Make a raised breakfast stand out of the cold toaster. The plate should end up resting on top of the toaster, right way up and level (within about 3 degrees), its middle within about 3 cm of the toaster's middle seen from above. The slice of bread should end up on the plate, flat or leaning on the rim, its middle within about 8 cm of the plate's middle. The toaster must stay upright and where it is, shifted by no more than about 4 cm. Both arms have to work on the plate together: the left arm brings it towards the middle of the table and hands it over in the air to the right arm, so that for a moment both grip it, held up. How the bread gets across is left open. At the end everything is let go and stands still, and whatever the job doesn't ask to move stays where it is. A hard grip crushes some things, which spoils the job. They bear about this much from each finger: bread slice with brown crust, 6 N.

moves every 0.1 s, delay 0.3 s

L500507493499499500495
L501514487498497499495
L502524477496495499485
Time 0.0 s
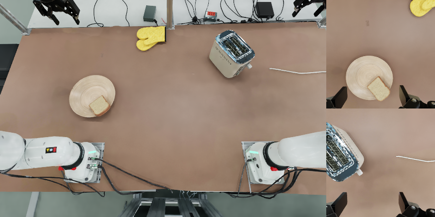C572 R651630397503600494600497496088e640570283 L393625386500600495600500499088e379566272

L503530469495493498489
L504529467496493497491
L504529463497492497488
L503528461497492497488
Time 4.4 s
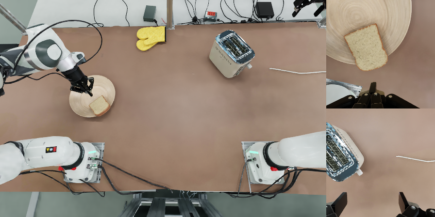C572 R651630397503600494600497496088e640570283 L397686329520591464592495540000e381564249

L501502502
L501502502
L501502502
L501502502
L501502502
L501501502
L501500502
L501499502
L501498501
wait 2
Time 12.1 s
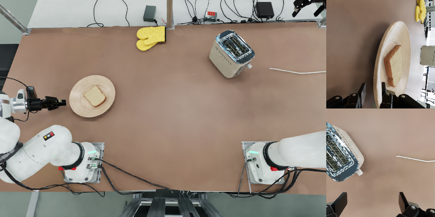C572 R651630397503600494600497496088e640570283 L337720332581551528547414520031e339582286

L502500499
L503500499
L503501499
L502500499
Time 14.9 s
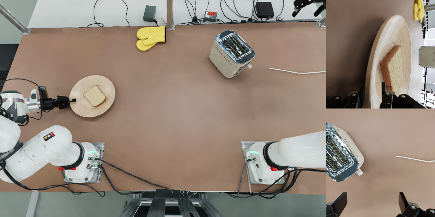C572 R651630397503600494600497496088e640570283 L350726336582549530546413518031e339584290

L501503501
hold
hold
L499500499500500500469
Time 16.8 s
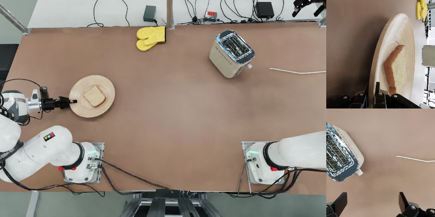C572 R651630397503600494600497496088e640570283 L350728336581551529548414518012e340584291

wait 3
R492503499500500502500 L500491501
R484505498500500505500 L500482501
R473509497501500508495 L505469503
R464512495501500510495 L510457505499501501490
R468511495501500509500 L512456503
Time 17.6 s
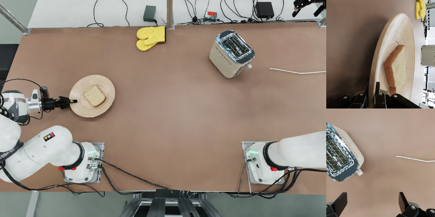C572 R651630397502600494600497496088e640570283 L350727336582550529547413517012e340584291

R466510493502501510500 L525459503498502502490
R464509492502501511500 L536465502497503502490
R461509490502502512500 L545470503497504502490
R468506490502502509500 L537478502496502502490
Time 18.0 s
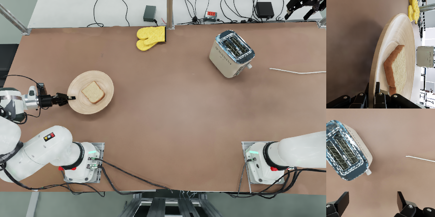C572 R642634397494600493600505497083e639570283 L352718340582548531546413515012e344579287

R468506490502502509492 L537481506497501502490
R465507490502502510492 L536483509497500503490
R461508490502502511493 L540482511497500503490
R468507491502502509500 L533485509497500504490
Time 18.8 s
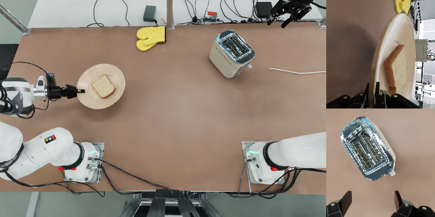C572 R625640395478597494598522498075e638569280 L373708345585547524546412512012e356572281

R469506490502502510492 L533484509498500504490
R467506490503501510492 L534483509498500504490
R463507490503501511492 L539481511498500504490
R470506490503500509500 L531484509498499504490
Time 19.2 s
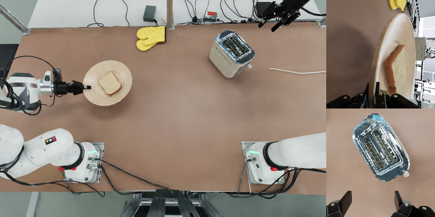C572 R615643394469595494595530497075e638568278 L384704349585547522546412511012e361570280

R469506490503500510500 L533484510498499504490
R468506490503500511500 L534483510498499504490
R464507490503500512500 L538482512498500503490
R471506491503500509500 L530485510498499503490
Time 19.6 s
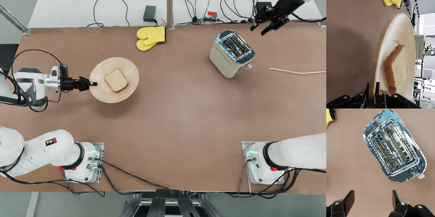C572 R606646392462592495592538496068e637568277 L395700353586547520546412510012e366569278

R470506491503500509492 L531484511498499504490
R468506491503500510492 L532483514499499504490
R464506491503499512492 L537480517499500504490
R472505491503499510500 L530482515499500503490
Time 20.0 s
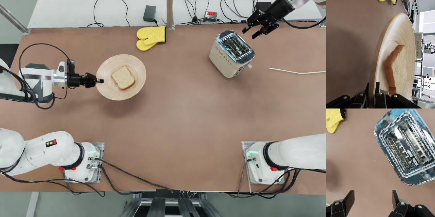C572 R597649391454588496589546495067e636568276 L406696356586547517546412510012e370568276

R472505492503500510500 L532482516499500503490
R470506492503500510500 L533481518499499503490
R465507492504500511500 L537480520499499503490
R471506493503500509500 L530483517499499503490
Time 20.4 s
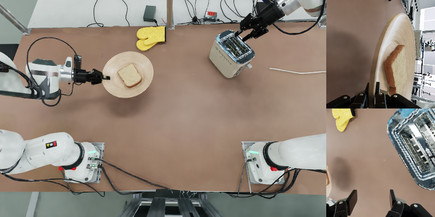C572 R588651389446584496584554496059e635568276 L416693359586548515547412509012e373567274

R471507493503500509492 L532482518500499503490
R469507494503501510492 L534481518500499503490
R466508494503501512493 L538479520500499503490
R472508495503500509500 L532482518499499503490
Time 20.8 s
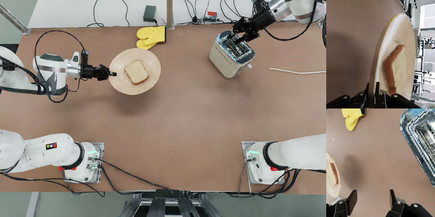C572 R579654388439579497579561496059e635568276 L427689363587548513548412508012e376567274

R472509496503500509500 L533482519
R469509497503500510500 L535482520499499502490
R465511498503501511500 L539481523
R472510498502501509500 L532484520
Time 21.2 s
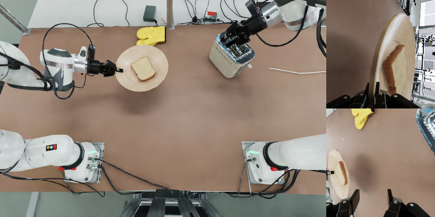C572 R570656386432573497573568497051e634568276 L437685366587549511548413506012e378567274

R471511498502501509492 L535485522499499501490
R469511498503500510492 L537486524
R466511498503500511493 L539487526499499501490
R473510499503501508500 L533490524
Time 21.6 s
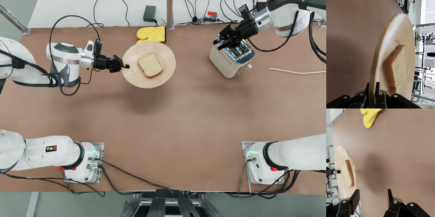C572 R562658384426567498567574497051e632568277 L447680369586549509549413505012e380567274

R476509499502501507500 L531491523
R478507500502501507500 L527493522499498501490
R480505500502501507500 L525493522
R482506500503501506500 L523493520
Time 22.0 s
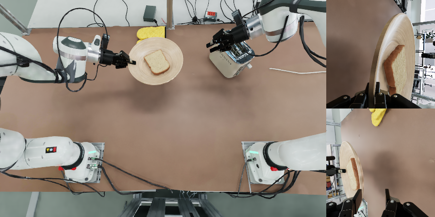C572 R553661383420560498560580498044e631569280 L457676372587550507549413504012e382568276

R487505501503501505500 L518495518499498501490
R488504501502501504495 L515496517
R490503501502501504495 L513496516
R489503501502501504500 L512497516
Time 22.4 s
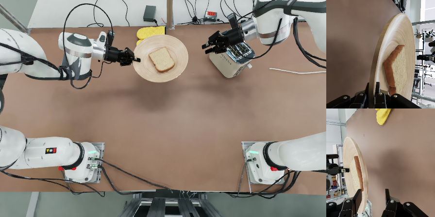C572 R548663383417556498556583498044e630570282 L463674375587549507549413503012e383568278

R489503501502501504500 L513496515
R489504501502501504500 L513496515
R489504501502501503500 L513496515499499502490
R492503501502502503500 L510498514
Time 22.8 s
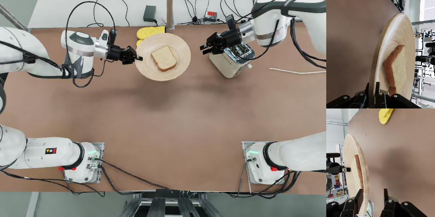C572 R545664382415553498553585498039e629571283 L466673376587549506549413503012e383569280

R494502502502502502500 L507499513
R496501502503502502500 L505501512499498502490
R497500502503501501500 L504501511499498503490
R497500501 L503501510499498503490
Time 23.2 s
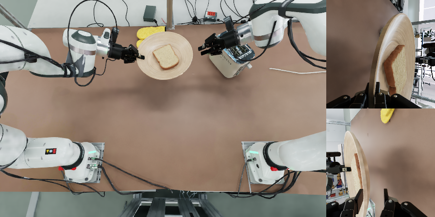C572 R543665382414552498552586498039e629571284 L469672377587548506548413503012e384569280

R497500501 L503500510499498503490
R498501501 L503500508
R499501500 L502500506
L501501503
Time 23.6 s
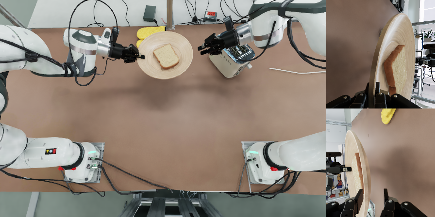C572 R543664382414551499551586499039e629571284 L469672378587549507549413504012e384570281

hold
hold
hold
hold
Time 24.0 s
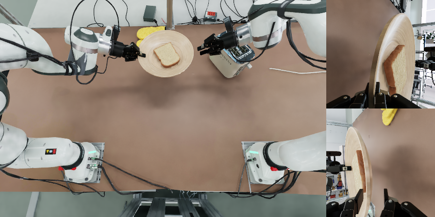C572 R542665382414551500551586500039e629571284 L470672380586551507550414505012e384570282

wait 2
R494499500
R488499500
R479502500
R474505501
R477507502
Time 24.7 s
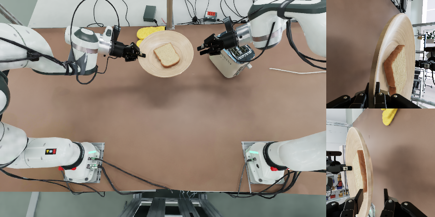C572 R542665382414551500551586500039e629571284 L470672380586551507550414505012e384570282

R479509504
R482509507
R484508509
R485507509
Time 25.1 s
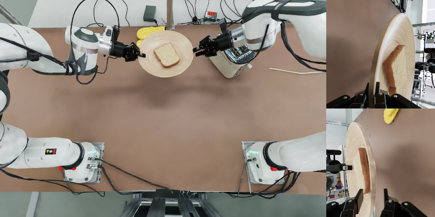C572 R536666380414551501551586500039e627571284 L470672380586551507550414505012e384570282

R487506509
R487505509
R488505508
R487505508
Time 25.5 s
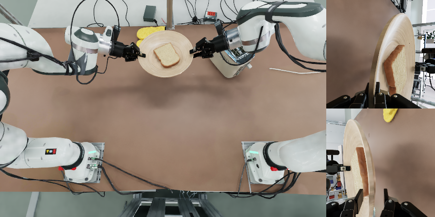C572 R532668380414552500552586500039e626572286 L470672380586551507550414505012e384570282

R489504508
R491503508
R494501508
R495500508
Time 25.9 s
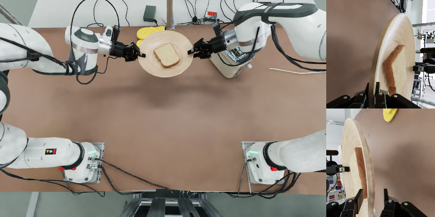C572 R530670381414552500552586499039e625573288 L470672380586551507550414505012e384570282

R496500507
R496500506
R497501504
R498501502
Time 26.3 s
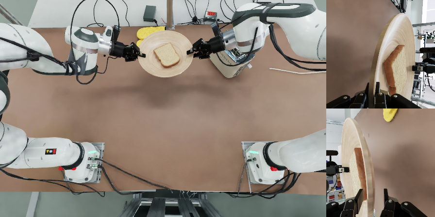C572 R529670381414551500551586500039e624574288 L470672380586551507550414505012e384570282

hold
R500499499499500499461
R500499499499500499461
R501499498499500499461
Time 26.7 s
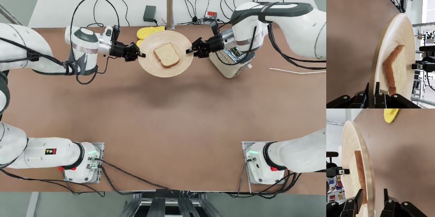C572 R528670383414551500551586500039e624574290 L470672380586551507550414505012e384570282

R501499498499500499478
R502500498499500499487
R502500498499500499487
R502500498499500499487
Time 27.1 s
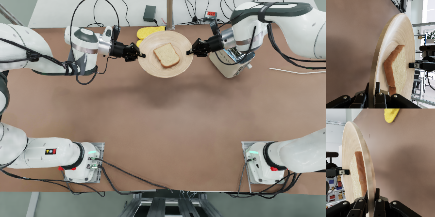C572 R528670383414551500551586500012e624574290 L470672380586551507551414505012e384570282

R502500498
R502500498
R502500498
R502500498
R502500498
R502500498
R502500498
R502499499
R502499499
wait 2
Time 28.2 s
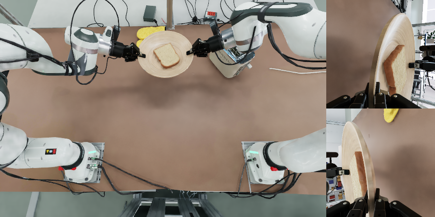C572 R528670383414551500551586499012e624574290 L470672380586551507551414505012e384570282

hold
hold
hold
hold
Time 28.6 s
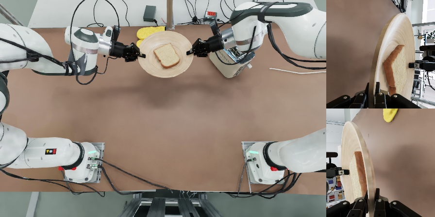C572 R528670383414552500552586499012e624574290 L470672380586551507551414505012e384570282

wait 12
L499501501501500500536
L499501501501500500536
L499501501501500500536
R497497500 L501502498500500500525
R493493501 L504503495499501500512
R492492501 L505503494
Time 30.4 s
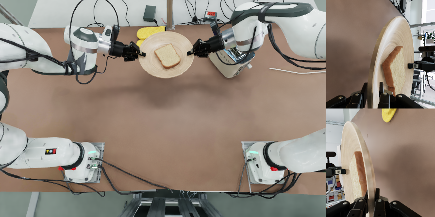C572 R529671382415552500552585498012e624574290 L469671381586551508550414504030e384570282

R493493501 L505504495
R494495501 L504504496
R495498502 L502504497
R497499503 L501504498
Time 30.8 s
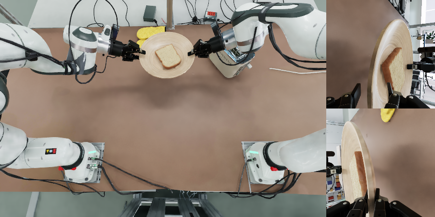C572 R529671382415552500552585499012e624574289 L469671381586550508550414504048e384570282

R498500503 L500503500
R499501503
R499502503 L491496501
R499502503 L482490500
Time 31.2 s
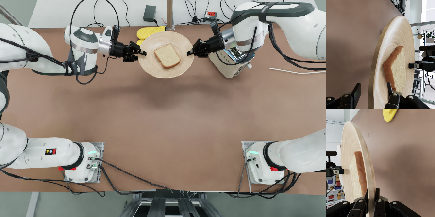C572 R528670382415552500552585499012e624574289 L470671380586551507550414504048e384570282

R505502504 L470483499
R511502506 L459476496
R516502507 L454473493
R526502508500501501490 L450474490500500502527
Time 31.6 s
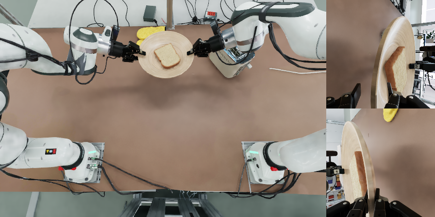C572 R528670382415552500552585500012e624574289 L468671380586550507550413505048e384570281

R533502508 L449477487499500502527
R536503507 L453480486498500503525
R543504505 L461485487498501503525
R547505504501499499490 L469489489498501503514
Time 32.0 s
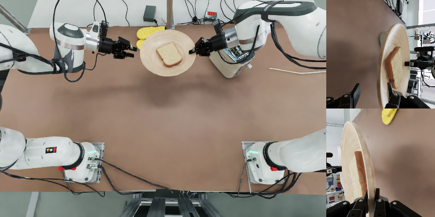C572 R532670384414552501552586498012e625574289 L456665381587548508548412504056e381568277

R551505503 L475492490498500502512
R553505502 L483495491497500502500
R553504500 L488497491498500503500
R553503500501499500490 L492498492498501503500
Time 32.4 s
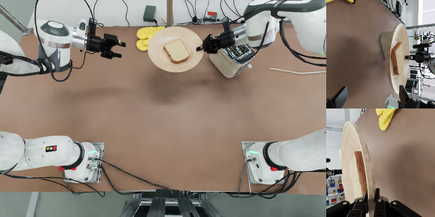C572 R543670389414551503551586497012e628574290 L446660380587548508548412503088e380566272

R538502496 L494498492498501503500
R538502496 L494498493498501503500
R539503496 L494498493498501503500
R545503497 L495497494
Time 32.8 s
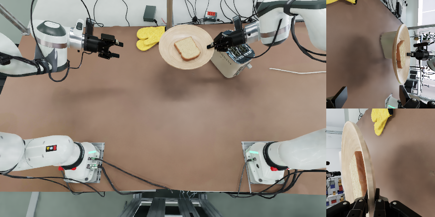C572 R558671393414551504550586496012e632574291 L444660380587548509548412503088e380566271

R537502497 L496497496
R539501500502499499490 L498499497
R540501502
R544501503
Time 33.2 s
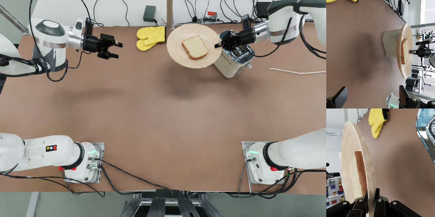C572 R569671395414551504550586495012e634574292 L443659378586550507550414504088e380566270

R535501501
R537501503501498500490
R539503504
R544505506
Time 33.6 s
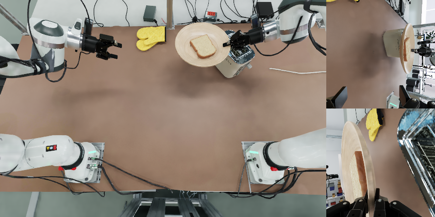C572 R580671397414551506551586495012e637574292 L442659377586551507551414505088e380566268

R535505505501498500490
R537506506
R538506506 L500500502
R543506507500498500490 L500500502
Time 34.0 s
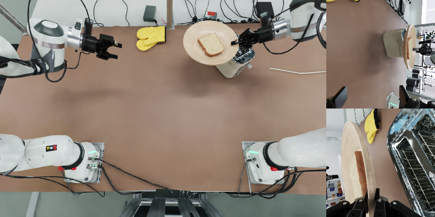C572 R591671399414551507551586495012e640575293 L442659377586551507551414505088e380566268

R534505505 L500500502
R537505505 L500500502
R539505505 L500500502
R544505506 L500500502
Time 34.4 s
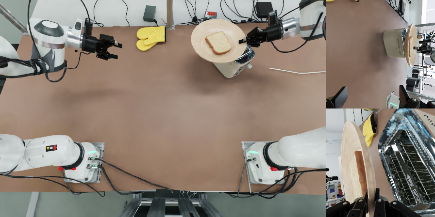C572 R603671402414551508551586494012e643576295 L442659377586551507551414505088e380566268

R534505505 L500500502
R537505506501498500490
R538506506
R541506506
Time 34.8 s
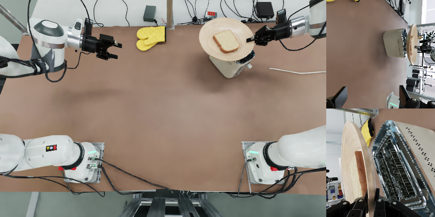C572 R614672404414551508550586494012e646578298 L442659377586551507551414505088e380566268

R532505503
R529510503500498500490
R525513502
R522516501
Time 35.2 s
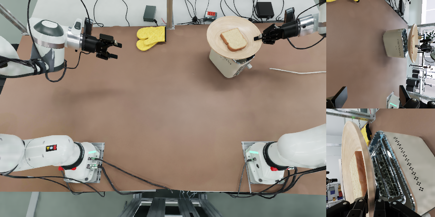C572 R624672407414551509550586494012e649581301 L442659377586551507551414504088e380566268

R517513499500497500490
R511514498501497500490
R506515496501497500490
R503514495501497500490
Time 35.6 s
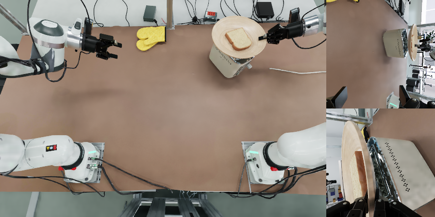C572 R632675409414551510550586493012e652584304 L442659377586551507551414504088e380566268

R503514495500497500490
R503511496
R503511496
R503511496
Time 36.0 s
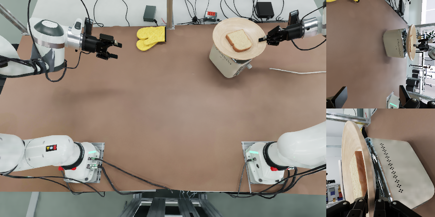C572 R633678409414551510550586493012e653586306 L442659378586551507550414505088e380566269

R503512496
R503510496
R503508497
R503506497
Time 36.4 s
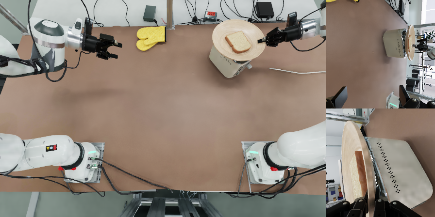C572 R633680409414550509550586493012e653587307 L442659378586551507550414505088e380566269

R503504497
R503504497
R503504497
R503504497
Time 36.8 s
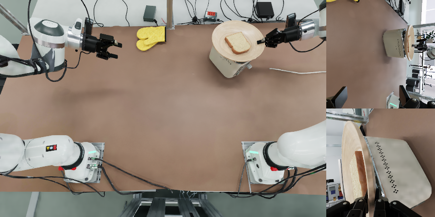C572 R633682409414550508550586493012e653587308 L442659378586551507550414505088e380566269

R502503497
R502503497
R501503498
R501503498
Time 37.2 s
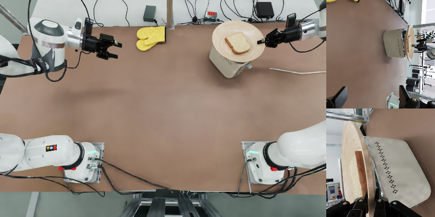C572 R633682409414550509550586494012e654587308 L442659378586551507550414505088e380566269

R500503498
R500503498
R500503499
R500503499
R499503499
R499502499
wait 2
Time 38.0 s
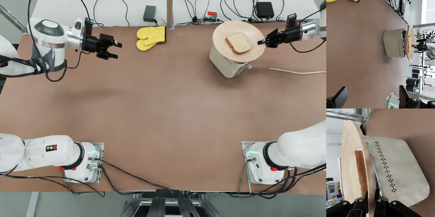C572 R634682409414550508550586495012e654588308 L442659378586551507550414505088e380566269

hold
hold
R499500500500500500520
R499500500500500500520
R499500500500500500520
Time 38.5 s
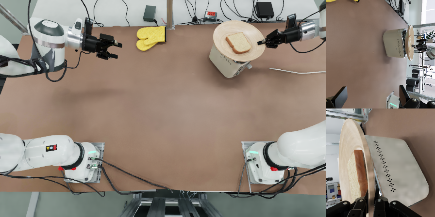C572 R634682408414551508550586495011e654588308 L442659378586551507550414505088e380566269

R500500501501500500511
hold
R502499501
R502499501
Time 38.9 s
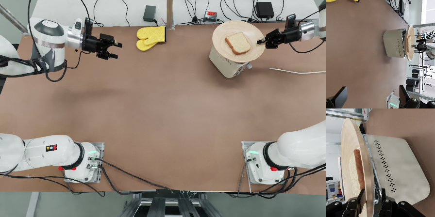C572 R633683408414550507550586495031e654588308 L442659378586551507550414505088e380566269

R502499501
R502499501
R501499501
R501499501
R509494501
